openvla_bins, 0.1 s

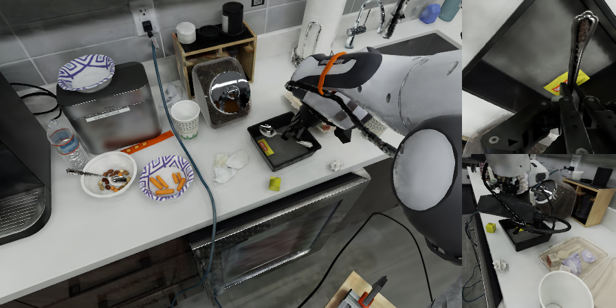R 166 -56 892, -41 42 81, -35 75 -56, 7. Camera 759, 0 -60 -80

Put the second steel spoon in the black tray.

128 132 133 128 127 128 1
